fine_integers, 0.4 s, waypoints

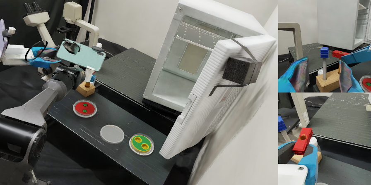R 428 -137 254, 86 22 -47, 24 -97 -2, 24. L 391 -7 295, 79 -61 3, -61 -79 -1, 45. Camera -268 -525 775, 81 18 -56, 39 -87 29
42829,-13687,25423,-25616,-2933,-15405,2433,39083,-653,29527,18069,-6303,18726,4464

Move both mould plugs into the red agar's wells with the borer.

42799,-13671,24753,-25571,-2932,-15437,0,39078,-674,29555,18062,-6301,18732,4524
